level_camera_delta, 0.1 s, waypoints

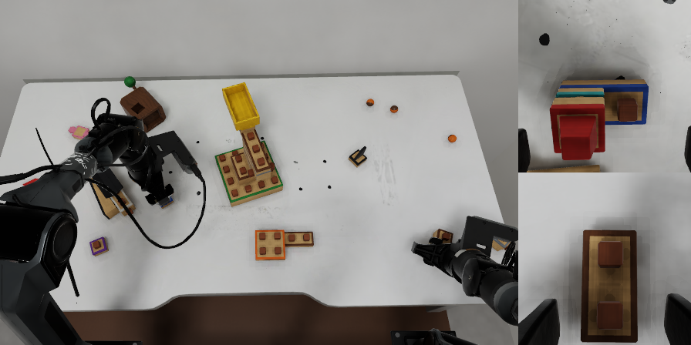R 377 802 211, 16 87 47, 95 0 -32, 56. L -241 783 356, -1 100 -1, 56 0 -83, 88. Camera 850, -1 90 44, 100 1 0

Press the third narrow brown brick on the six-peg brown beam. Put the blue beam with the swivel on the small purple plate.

R501497503501499499501 L500504502502499499501
